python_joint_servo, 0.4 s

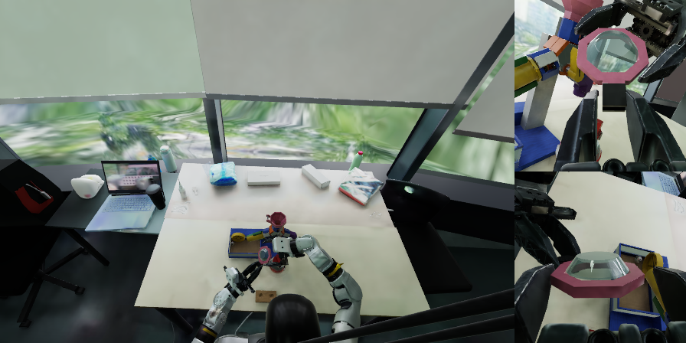R joints -74 -38 39 6 32 28 63, 307 52 198, 0 86 -51, 96 15 25, 74. L joints 3 39 -10 -23 -58 -3 -27, 272 78 168, 68 -69 26, -73 -60 33, 17. Camera -73 66 1016, 70 4 -71, 6 -100 0
right.servo_j([-1.283, -0.662, 0.679, 0.103, 0.554, 0.487, 1.102])
right.gripper.move(0.074)
left.servo_j([0.060, 0.673, -0.179, -0.407, -1.013, -0.060, -0.466])
left.gripper.move(0.017)

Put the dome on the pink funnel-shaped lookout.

right.servo_j([-1.275, -0.657, 0.683, 0.095, 0.552, 0.488, 1.094])
right.gripper.move(0.073)
left.gripper.move(0.000)
